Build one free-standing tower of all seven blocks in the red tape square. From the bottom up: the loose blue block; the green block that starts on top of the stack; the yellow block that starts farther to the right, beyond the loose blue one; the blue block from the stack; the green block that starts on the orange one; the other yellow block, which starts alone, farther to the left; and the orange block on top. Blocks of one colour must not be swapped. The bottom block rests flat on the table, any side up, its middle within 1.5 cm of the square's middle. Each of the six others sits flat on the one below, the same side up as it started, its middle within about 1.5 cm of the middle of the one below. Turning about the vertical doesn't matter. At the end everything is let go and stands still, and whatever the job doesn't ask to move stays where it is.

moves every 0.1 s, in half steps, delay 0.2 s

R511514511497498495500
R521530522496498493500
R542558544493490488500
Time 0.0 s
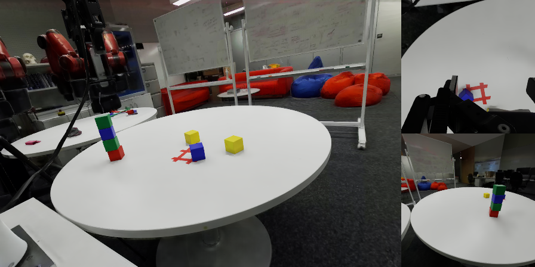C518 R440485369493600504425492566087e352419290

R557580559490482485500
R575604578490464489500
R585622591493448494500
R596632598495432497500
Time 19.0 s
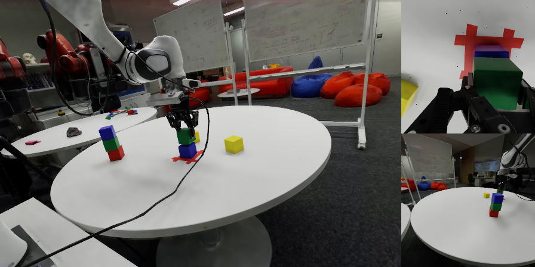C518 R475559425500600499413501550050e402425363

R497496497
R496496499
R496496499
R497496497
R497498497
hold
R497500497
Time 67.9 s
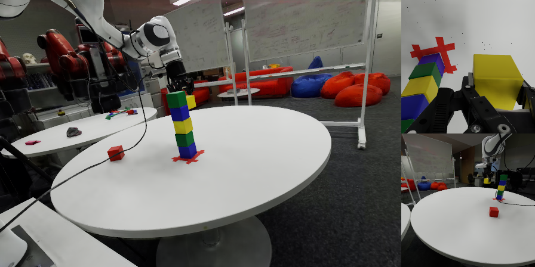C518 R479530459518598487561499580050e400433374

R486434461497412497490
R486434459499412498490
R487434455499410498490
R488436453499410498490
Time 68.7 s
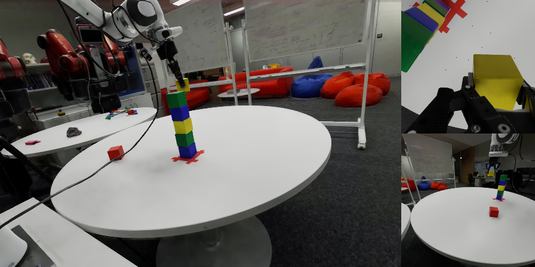C518 R479513453523597506475500597050e396419356

R480446437502412501490
R479450422502412501490
R477456409502412501490
R475476390502430501490
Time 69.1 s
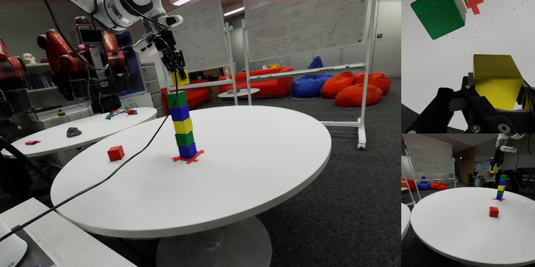C518 R479505446518597515435500576050e393415346

R473496375502448501490
R474520394502470501490
R476536419502484499490
R477536453502492499490
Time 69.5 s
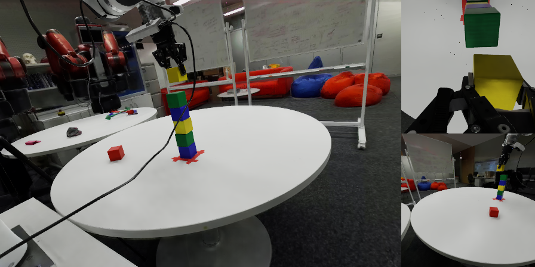C518 R478504431512597519415500553050e389411337

R481530476
R489516489
R491502494
R495494497
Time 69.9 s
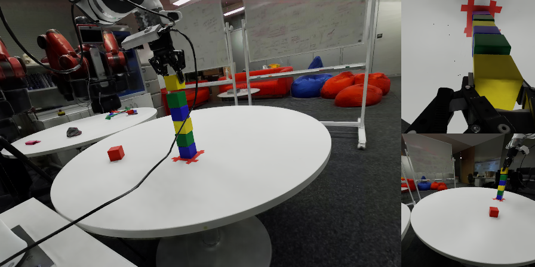C518 R476510426512597519413501550050e387410333

R495492497
R495492497
R495492497
R495492497
R495494497
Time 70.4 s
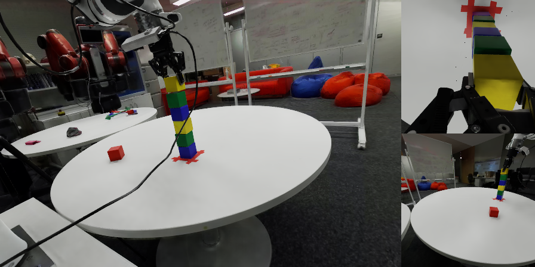C518 R475510426512597520413501550050e387410333

R497498497
hold
hold
hold
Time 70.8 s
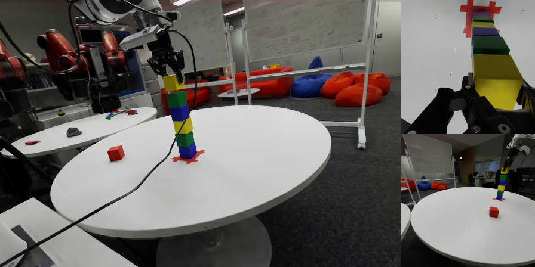C518 R475509425512597520413500550050e386410332

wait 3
R501504498
R499508498
R499512498
R501514498
R501512498
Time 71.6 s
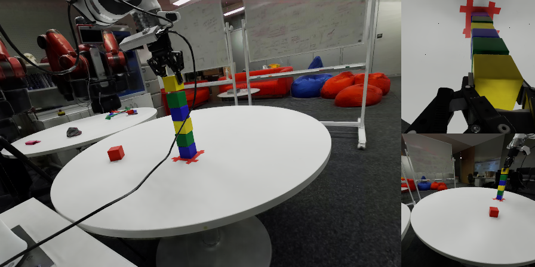C518 R475510425512597520413500550050e386410331

R502508501
R502506501500500500537
R501504502500500500537
R501504502500500500537
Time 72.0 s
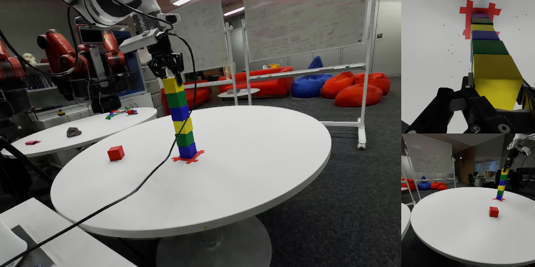C518 R474511424512597521413500550050e386410331

R502504501500500500530
R502484501500500500521
R502462501500500500512
R495428503
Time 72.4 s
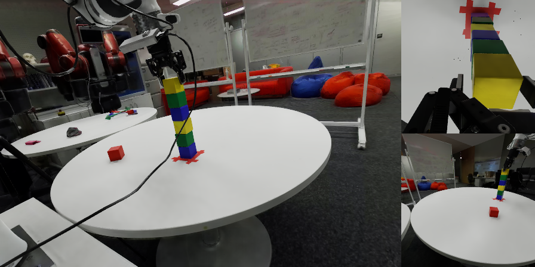C518 R474511425512597521413500550083e386410331

R485398502
R437406512497498503500
R391424523495496505500
R346470534486482505500
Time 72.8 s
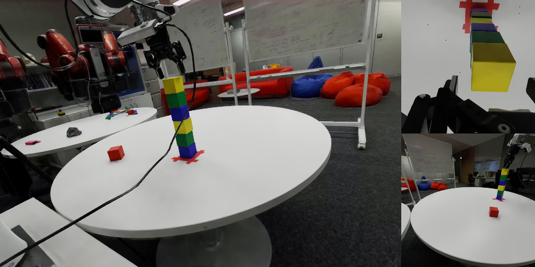C518 R473501426512597523413499549087e383410328

R322510538480470505500
R318546532474456505500
R325568526470446504500
R337582521466440503500
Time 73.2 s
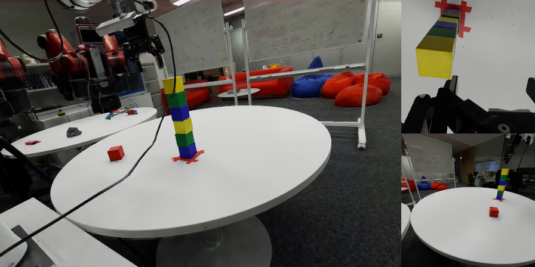C518 R449498435505598520406498535087e379409325

R347590522467436501500
R357602526469446498500
R364612530474456495500
R372624530481472495500
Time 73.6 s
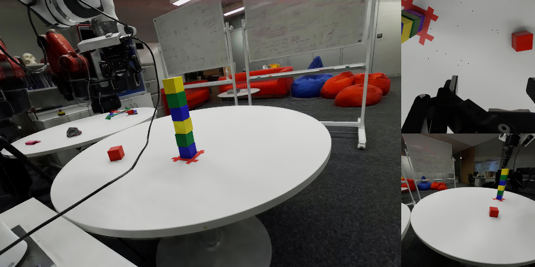C518 R422511440498600508400498506087e378409329

R382632533489484495500
R397648530493496494500
R408658527495500495500
R434656522497502495500
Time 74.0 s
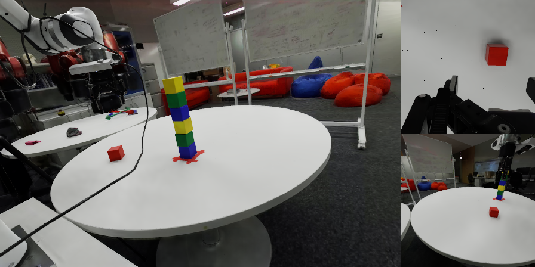C518 R401529445497600501400497492087e379411340

R456650517497504495500
R480618513497504495500
R495590509497504495500
R500550508
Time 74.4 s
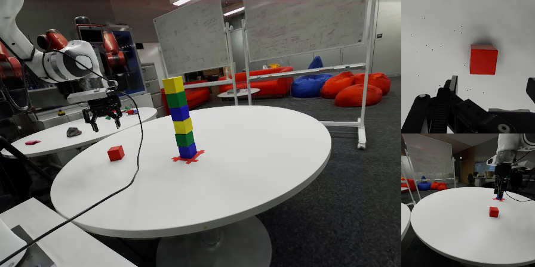C518 R391551447498600500400498492087e380415351

R502522509
R504504509
R504498509
R504496509
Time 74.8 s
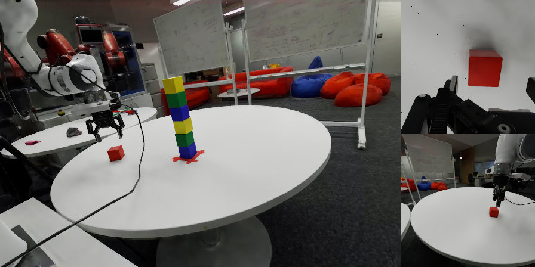C518 R391558447498600500400498492087e382417357

R502498509
R502498507
R499500504
hold
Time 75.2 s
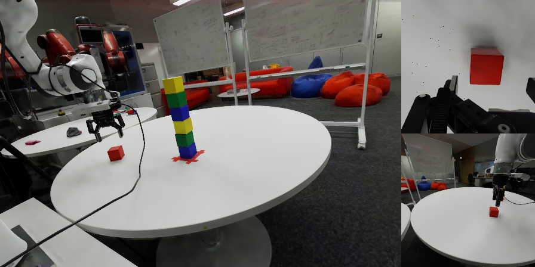C518 R392557447500600500400500493087e382417357

hold
hold
hold
hold
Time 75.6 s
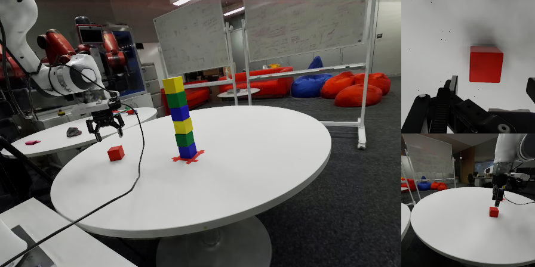C518 R391558448500600500400500493087e382418358

hold
hold
hold
hold
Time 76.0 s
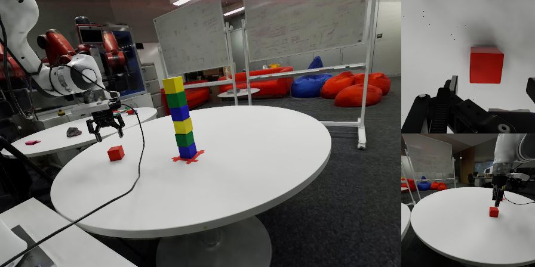C518 R391558448500600499400500493087e382418358

hold
R501516498
R502534499
R502560499
R504582501
R503580505
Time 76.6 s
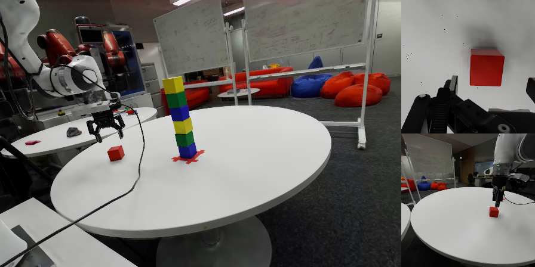C518 R391560447500600498400500493087e383419360

R504570507
R504548509
R505530512506500500500
R507514512506500500500
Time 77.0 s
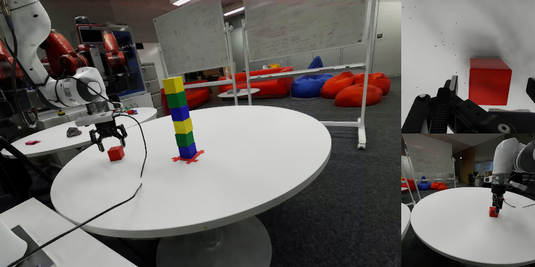C518 R391571446499600497400499492087e384422366

R508506510507500498500
R508502508507500498500
R506502508
R507504506504502499460
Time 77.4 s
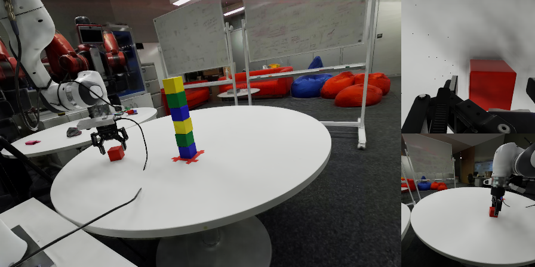C518 R391572446499600497400499492087e385424367

R507504506504502499460
R505504503504502499460
R501504502502500499460
R496502499502500501460
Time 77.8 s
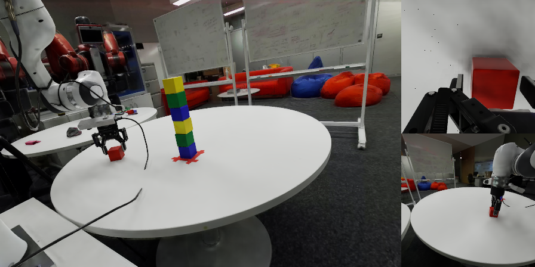C518 R392572447499600499400499493065e385424368

R495502497500500500460
R495486497500500500460
R495472495500500500460
R504440493500502500460
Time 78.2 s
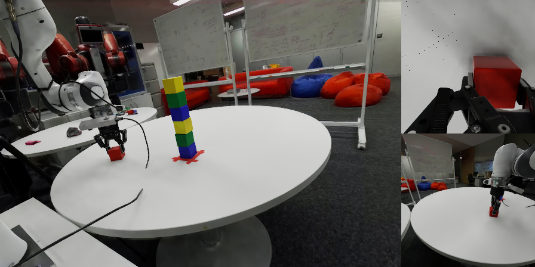C518 R392573448500600500400500493050e385424367

R513408491
R532372482498508499490
R551348472498512501490
R572334461497520503490
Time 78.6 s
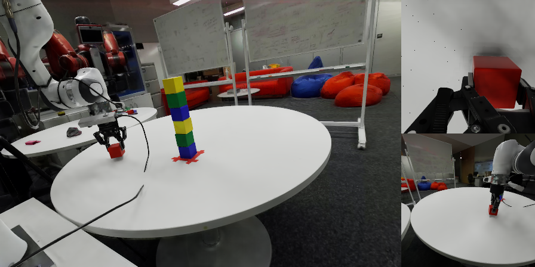C518 R394566449501600501400501494050e384421363

R587330453497524503490
R599334448497530503490
R601340448497532505490
R602346451498536506490
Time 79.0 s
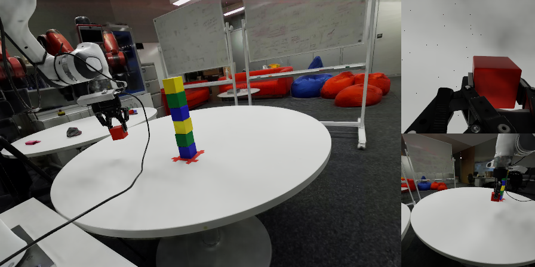C518 R407544446502600501400502507050e382414349

R603352455498540506490
R604358457498540506490
R606362458498540506490
R610366459498538508490
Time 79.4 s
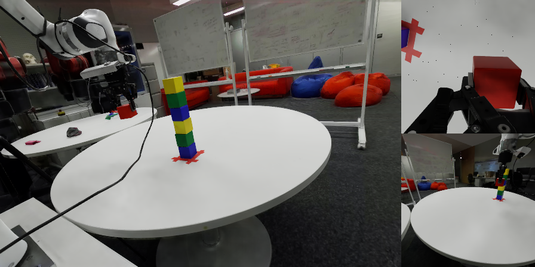C518 R425523440503600501403502526050e381411338

R612370459498536508490
R618374461498530508490
R619380463498526508490
R626390463498516508490
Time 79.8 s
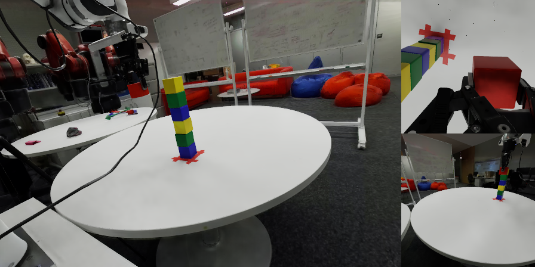C518 R445505433503600501410502543050e382410333

R633402465498508508490
R626444471498500508490
R616482477498496508490
R575522491497494510490
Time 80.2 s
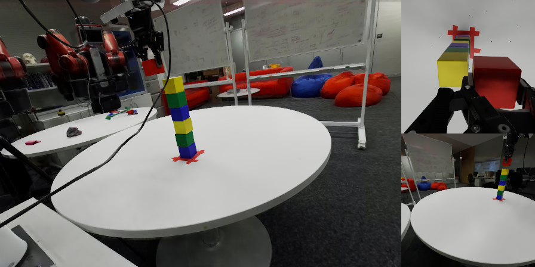C518 R465490426504600501415502552050e386410334

R537544502497494510490
R510540511499494510490
R498528516502494507490
R496508515505494505490
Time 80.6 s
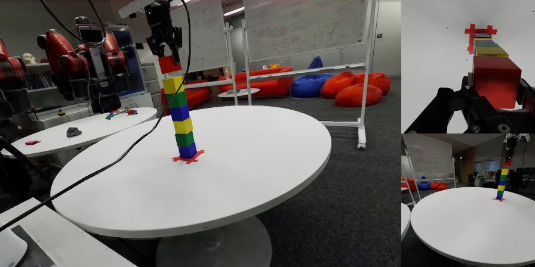C518 R475496423502600498415503552050e390412338

R493496513505494505490
R491492510505494505490
R491492510505494505490
R491492510505494505490
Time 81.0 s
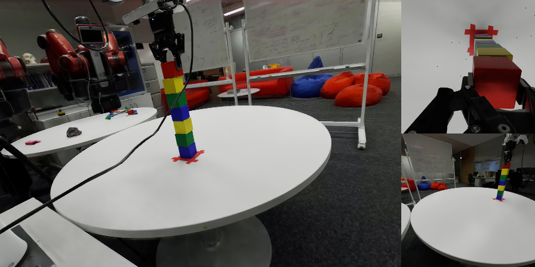C518 R476498423502600498415503552050e391412340

R491492510505494505490
R494492509503494503490
R497494505
R498496501
hold
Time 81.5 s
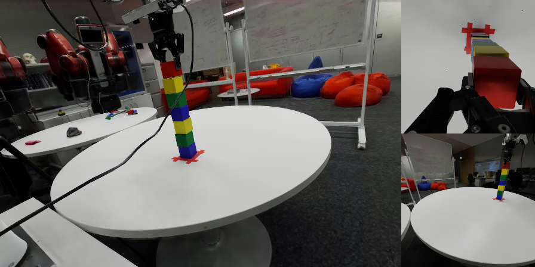C518 R475497425500600500413500550050e391412340

hold
R499498496
hold
hold
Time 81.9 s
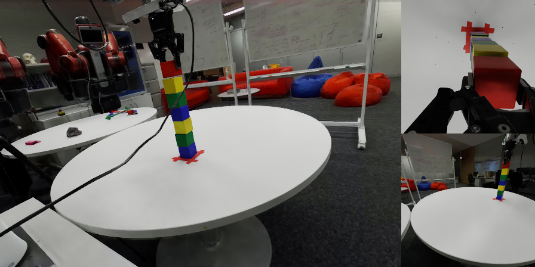C518 R475497425500600500413500549050e391413340

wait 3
R497502497
R495504497
R495508497
R495510497
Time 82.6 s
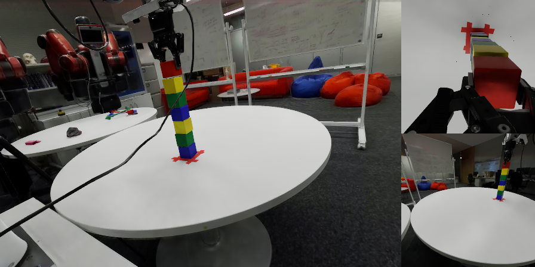C518 R475497425500600500413500549050e391413340

R495510497
R497510495
R497510495499502502537
R497510495499502502537
R497508497500502500537
R499506498500502500530
R498494499500502500521
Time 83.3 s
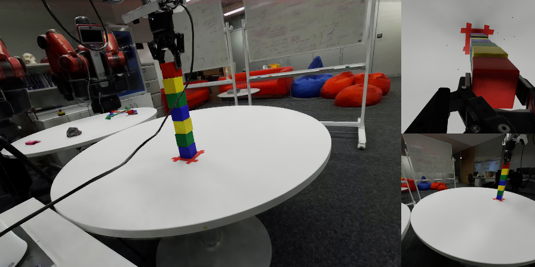C518 R475498424499600499413500550066e391412340

R500482500500502500512
R500458500
R500436500
R501408502
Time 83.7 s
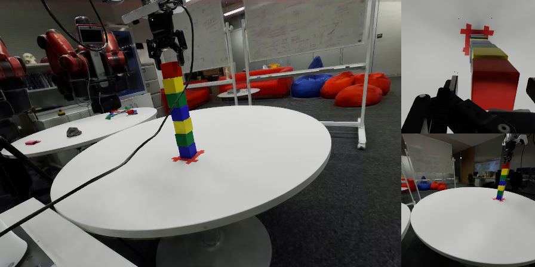C518 R474497424499600499413500550087e391412339

R503390503
R503398503
R505414503
R505440503
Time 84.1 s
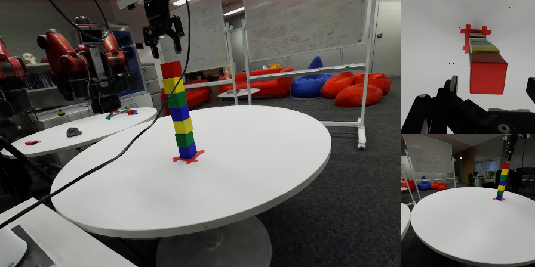C518 R474484424499600500413499549087e390412338

R507458506
R507476506
R507486506
R507494506
